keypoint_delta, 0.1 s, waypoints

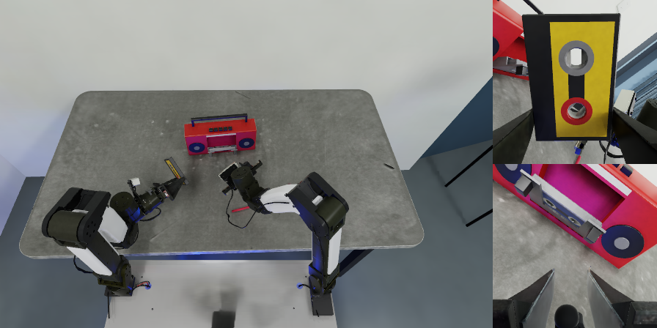R -9 905 588, -24 47 85, 77 -44 46, 27. L -194 829 487, 72 1 70, 45 -77 -45, 64. Camera 981, 2 83 56, 100 -3 0

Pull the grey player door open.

R497474507496514488492502500 L498501502483530516520467480
